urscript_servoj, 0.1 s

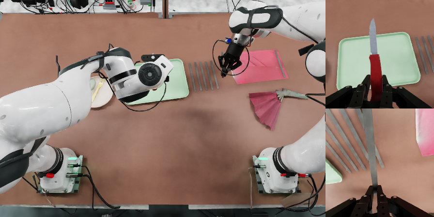R joints 13 26 1 -110 22 107 10, 453 -310 114, -52 24 -82, -17 -97 -17, 11. L joints -132 20 74 -130 9 149 -70, 362 57 213, 46 0 -89, 1 -100 0, 27. Camera -97 12 1028, 36 1 -93, 0 -100 -1
servoj([0.2298, 0.4608, 0.0235, -1.9196, 0.3919, 1.8739, 0.1680]) # right
rq_move(223) # right
servoj([-2.3000, 0.3449, 1.2831, -2.2726, 0.1582, 2.6011, -1.2147]) # left
rq_move(178) # left

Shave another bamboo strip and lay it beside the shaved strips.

servoj([0.2779, 0.4362, 0.0173, -2.0132, 0.2753, 2.0068, 0.1307]) # right
rq_move(255) # right
rq_move(255) # left
